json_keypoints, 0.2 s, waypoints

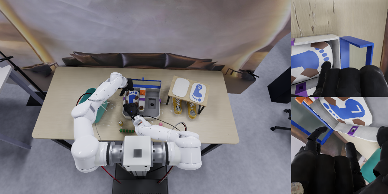R 429 82 89, 48 25 -84, -83 -19 -53, 39, tips -49 -119 198, -28 -166 199, -42 -128 96, -29 -131 86, -8 -124 84. L 581 125 120, -6 44 -90, 62 -68 -38, 88, tips -56 91 201, -38 201 196, -28 134 93, -16 135 89, 2 128 78. Camera -147 -24 1279, 49 -2 -87, -2 -100 1
{"right": {"points": [370.8, 51.7, 190.1, 453.1, 87.1, 105.0, 404.1, 76.0, 73.6], "thumb": [-49.3, -119.2, 198.4], "index": [-28.0, -166.1, 199.4], "middle": [-42.1, -127.9, 96.2], "ring": [-28.7, -131.1, 86.1], "little": [-8.0, -123.9, 83.5]}, "left": {"points": [588.2, 72.7, 227.6, 614.1, 88.4, 99.6, 547.0, 162.1, 140.3], "thumb": [-56.4, 91.3, 201.4], "index": [-37.6, 201.4, 195.7], "middle": [-28.3, 133.9, 93.0], "ring": [-16.0, 135.4, 89.3], "little": [2.2, 127.9, 77.9]}}

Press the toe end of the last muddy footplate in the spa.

{"right": {"points": [370.9, 51.8, 190.4, 452.9, 87.0, 105.0, 404.4, 76.1, 74.0], "thumb": [-49.3, -119.0, 198.5], "index": [-28.1, -166.2, 199.4]}, "left": {"points": [591.9, 63.8, 224.0, 618.9, 81.6, 96.1, 552.6, 157.1, 139.5], "thumb": [-55.9, 91.8, 201.5], "index": [-37.2, 201.0, 195.7]}}
